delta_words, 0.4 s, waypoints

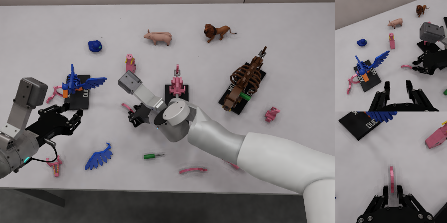R -107 818 368, -52 73 43, 63 -1 78, 17. L -234 655 296, 37 57 73, 89 -1 -45, 32. Camera 848, -1 91 41, 100 1 0

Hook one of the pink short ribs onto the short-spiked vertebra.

R left 10 down 15 away 10 tipaway 0 close 1 L right 0 tipaway 0 open 1
